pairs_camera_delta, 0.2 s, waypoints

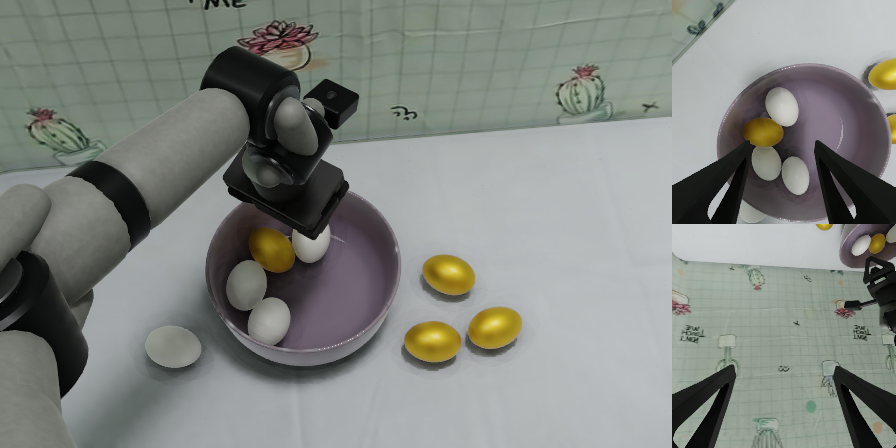R 274 -25 547, -18 -34 92, -98 16 -14, 89. L -40 -14 878, 12 36 93, 84 45 -29, 58. Camera 848, 0 -54 -84

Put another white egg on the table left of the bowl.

R: grip=-1 | L: position x=+3 y=+6 z=+24 rotation rx=+0.2 ry=+0.2 rz=-0.1 grip=+1
